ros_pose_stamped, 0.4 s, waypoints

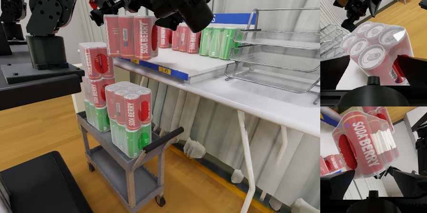R 293 -190 211, 13 96 -27, -90 22 37, 86. L 297 -30 216, -8 -94 -34, -86 24 -45, 86. Camera -86 -667 205, 61 65 -45, 73 -68 2
right_pose: {position: {x: 0.2930, y: -0.1897, z: 0.2110}, orientation: {x: -0.397, y: 0.690, z: 0.480, w: 0.370}}
right_gripper: {position: 0.0856}
left_pose: {position: {x: 0.2973, y: -0.0299, z: 0.2161}, orientation: {x: 0.388, y: -0.720, z: 0.481, w: 0.317}}
left_gripper: {position: 0.0856}

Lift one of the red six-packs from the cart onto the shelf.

right_pose: {position: {x: 0.3050, y: -0.1647, z: 0.2241}, orientation: {x: -0.391, y: 0.683, z: 0.522, w: 0.331}}
left_pose: {position: {x: 0.3258, y: -0.0403, z: 0.2557}, orientation: {x: 0.324, y: -0.719, z: 0.532, w: 0.308}}
